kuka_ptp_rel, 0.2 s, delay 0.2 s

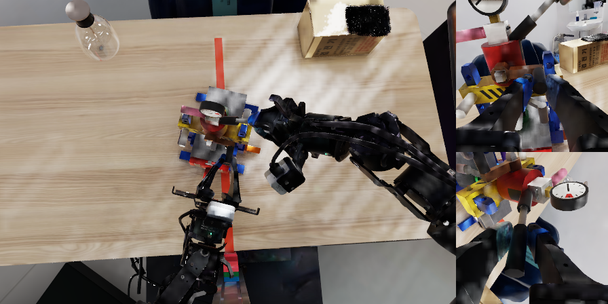R joints 42 56 -55 104 -40 33 25, 315 -56 239, 37 71 -60, 32 51 80, 13. L joints 11 -5 37 71 1 26 -42, 273 -11 164, 93 -31 18, -28 -94 -18, 12. Camera 154 1 750, 22 -2 -98, -5 -100 1

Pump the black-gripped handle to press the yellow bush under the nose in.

R: PTP_REL {A1 -4.02, A2 2.04, A3 0.04, A4 -1.87, A5 0.25, A6 -8.86, A7 0.85}
R: GRIP(0.0)
L: PTP_REL {A1 0.06, A2 -0.10, A3 -0.09, A4 0.30, A5 0.06, A6 -0.06, A7 0.19}
L: GRIP(0.0)
